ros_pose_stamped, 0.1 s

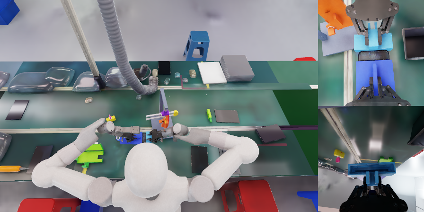R 350 16 179, 12 73 -67, -99 3 -14, 20. L 354 113 175, 10 -56 -82, -99 3 -14, 8. Camera -97 -16 1244, 55 -3 -84, -4 -100 2
right_pose: {position: {x: 0.3505, y: 0.0162, z: 0.1792}, orientation: {x: -0.657, y: 0.636, z: 0.231, w: 0.332}}
right_gripper: {position: 0.0199}
left_pose: {position: {x: 0.3542, y: 0.1126, z: 0.1752}, orientation: {x: 0.650, y: -0.699, z: 0.251, w: 0.159}}
left_gripper: {position: 0.0080}

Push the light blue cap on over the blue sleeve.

right_pose: {position: {x: 0.3503, y: 0.0243, z: 0.1804}, orientation: {x: -0.656, y: 0.633, z: 0.236, w: 0.337}}
right_gripper: {position: 0.0000}
left_pose: {position: {x: 0.3536, y: 0.1123, z: 0.1751}, orientation: {x: 0.649, y: -0.700, z: 0.251, w: 0.162}}
left_gripper: {position: 0.0000}
